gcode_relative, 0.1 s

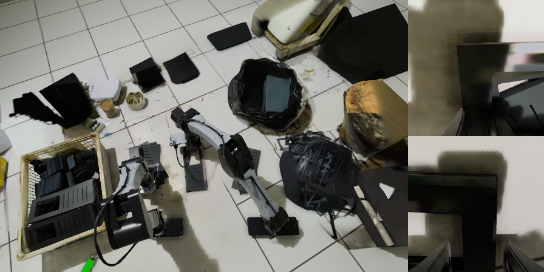R 362 95 23, -1 -1 -100, 99 17 -1, 44. L 169 280 21, -1 -1 -100, 100 6 -2, 19. Camera -85 28 963, 47 1 -88, -1 -100 -2

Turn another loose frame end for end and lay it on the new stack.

T1 G91 G1 X-2.4 Y-2.9 Z9.5 A0.2 B-0.4 C0.8 S44.6
T2 G91 G1 X3.1 Y0.6 Z11.5 A0.4 B-1.4 C-1.4 S5.8
